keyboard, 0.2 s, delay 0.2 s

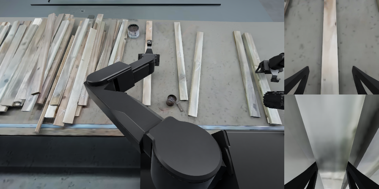R 773 716 526, 4 98 21, -99 1 13, 48. L 37 658 580, 3 76 65, 100 0 -5, 80. Camera 752, -1 89 45, 100 1 0

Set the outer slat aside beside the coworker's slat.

R> r1 w2 x35
